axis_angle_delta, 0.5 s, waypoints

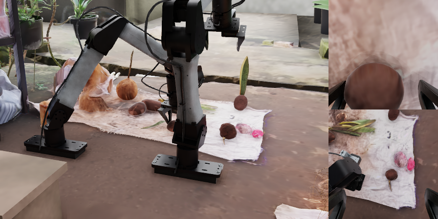R 274 -258 322, 48 1 -88, 3 -100 1, 98. L 283 -116 26, 15 -7 -99, -30 -95 2, 86. Camera -894 -436 524, 90 29 -34, 31 -95 1

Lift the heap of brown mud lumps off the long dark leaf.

right position: 0.0 0.0 0.0
left position: -0.1 1.0 -0.9; rotation: 0.69 0.72 0.03 2.8; gripper: 3.6
